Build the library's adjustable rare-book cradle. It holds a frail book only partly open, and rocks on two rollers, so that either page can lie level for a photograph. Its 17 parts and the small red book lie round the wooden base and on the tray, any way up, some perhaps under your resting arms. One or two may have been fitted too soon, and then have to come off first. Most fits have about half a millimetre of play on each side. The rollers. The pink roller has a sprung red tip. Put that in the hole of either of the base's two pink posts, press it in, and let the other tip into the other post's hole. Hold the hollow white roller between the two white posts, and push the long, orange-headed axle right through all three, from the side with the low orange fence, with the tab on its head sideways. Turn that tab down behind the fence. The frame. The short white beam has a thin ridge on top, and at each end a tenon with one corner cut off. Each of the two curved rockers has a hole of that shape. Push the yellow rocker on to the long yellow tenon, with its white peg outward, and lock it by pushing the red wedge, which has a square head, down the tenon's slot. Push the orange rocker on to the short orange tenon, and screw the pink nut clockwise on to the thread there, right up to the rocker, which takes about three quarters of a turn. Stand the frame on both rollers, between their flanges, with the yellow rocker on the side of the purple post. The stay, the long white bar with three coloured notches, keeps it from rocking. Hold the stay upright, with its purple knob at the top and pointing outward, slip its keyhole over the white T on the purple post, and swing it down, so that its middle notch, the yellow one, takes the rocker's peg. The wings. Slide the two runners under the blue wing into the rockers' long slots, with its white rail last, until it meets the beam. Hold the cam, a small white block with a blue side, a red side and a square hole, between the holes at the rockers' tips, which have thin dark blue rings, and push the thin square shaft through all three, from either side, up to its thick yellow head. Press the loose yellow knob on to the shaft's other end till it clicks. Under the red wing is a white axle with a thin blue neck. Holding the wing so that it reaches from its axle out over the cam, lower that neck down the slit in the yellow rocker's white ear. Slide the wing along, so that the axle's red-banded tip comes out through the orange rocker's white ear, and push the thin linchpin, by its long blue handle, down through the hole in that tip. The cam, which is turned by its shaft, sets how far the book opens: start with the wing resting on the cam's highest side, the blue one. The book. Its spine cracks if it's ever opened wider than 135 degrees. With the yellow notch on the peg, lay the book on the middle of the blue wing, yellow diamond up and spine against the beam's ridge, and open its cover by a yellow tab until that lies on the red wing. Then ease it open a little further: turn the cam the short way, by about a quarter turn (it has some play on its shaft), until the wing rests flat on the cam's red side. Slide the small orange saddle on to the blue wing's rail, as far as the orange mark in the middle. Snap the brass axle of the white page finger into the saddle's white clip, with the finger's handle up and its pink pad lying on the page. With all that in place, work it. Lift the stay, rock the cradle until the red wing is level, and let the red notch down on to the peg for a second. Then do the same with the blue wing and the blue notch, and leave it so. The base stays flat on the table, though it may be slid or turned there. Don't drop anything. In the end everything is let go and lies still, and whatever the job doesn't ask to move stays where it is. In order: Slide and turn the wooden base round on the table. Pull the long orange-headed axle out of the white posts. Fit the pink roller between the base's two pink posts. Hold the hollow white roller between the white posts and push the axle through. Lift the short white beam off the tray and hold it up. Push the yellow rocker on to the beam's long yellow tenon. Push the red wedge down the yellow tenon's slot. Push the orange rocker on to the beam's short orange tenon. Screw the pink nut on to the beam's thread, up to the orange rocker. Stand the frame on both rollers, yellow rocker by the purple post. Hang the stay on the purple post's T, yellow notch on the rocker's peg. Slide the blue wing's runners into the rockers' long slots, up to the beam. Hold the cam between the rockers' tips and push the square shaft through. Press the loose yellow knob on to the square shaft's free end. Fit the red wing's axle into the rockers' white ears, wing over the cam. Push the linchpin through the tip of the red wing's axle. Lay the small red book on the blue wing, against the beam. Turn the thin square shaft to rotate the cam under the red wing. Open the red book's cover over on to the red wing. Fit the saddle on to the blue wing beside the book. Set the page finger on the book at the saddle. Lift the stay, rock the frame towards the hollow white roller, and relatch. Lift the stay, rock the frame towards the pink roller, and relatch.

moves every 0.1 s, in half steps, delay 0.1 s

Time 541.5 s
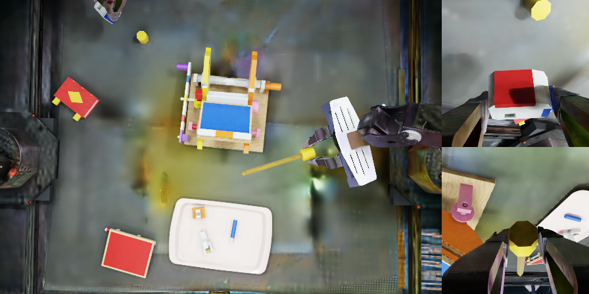C588 R537677255457589485528497404022 L439683324501590457561465429045

R529480610492532499490 L645404427486516433490
R508500623491534504490 L647410420485518429490
R504514634489536505490 L647416417485518425490
R506522630490536507490 L653432415485512419490
R511526621493532508490 L656444415484506417490
